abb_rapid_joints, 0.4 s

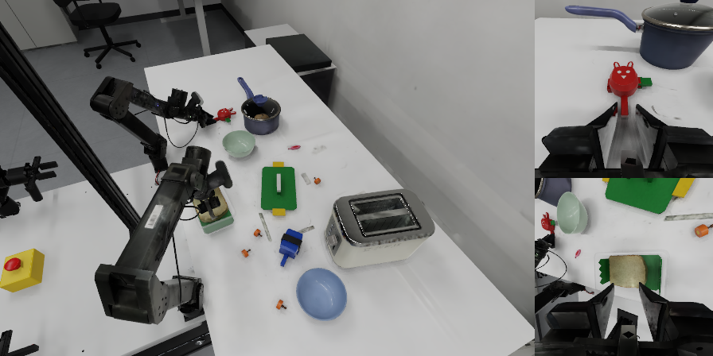R joints 60 69 64 -59 -1 58, 138 -61 132, 18 41 -90, 6 -91 -40, 39. L joints 43 66 16 11 29 22, 271 436 18, 82 11 -57, 13 -99 -1, 30. Camera 123 -568 798, 24 58 -78, 92 -39 0
T_ROB_R: MoveAbsJ [59.9,68.8,64.0,-58.9,-1.4,58.3], vmax, fine, tool0;
T_ROB_R: g_MoveTo 38.7;
T_ROB_L: MoveAbsJ [42.6,66.3,16.4,10.9,29.2,21.9], vmax, fine, tool0;
T_ROB_L: g_MoveTo 30.4;

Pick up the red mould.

T_ROB_R: g_MoveTo 39.7;
T_ROB_L: MoveAbsJ [41.3,70.6,15.9,17.1,27.9,20.4], vmax, fine, tool0;
T_ROB_L: g_MoveTo 30.3;
